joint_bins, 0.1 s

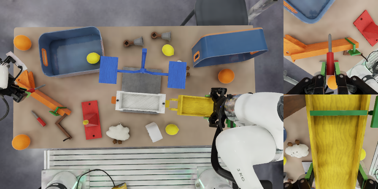R joints 0 -19 10 -135 17 116 98, 433 -280 179, 0 19 -98, -100 9 1, 77. L joints -24 -4 30 -112 -5 99 46, 497 431 203, -14 -14 -98, -60 -78 19, 16. Camera 460 -8 931, 3 -2 -100, -1 -100 2

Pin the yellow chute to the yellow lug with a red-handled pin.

128 128 128 129 129 127 127 114 124 116 116 117 139 131 103 0
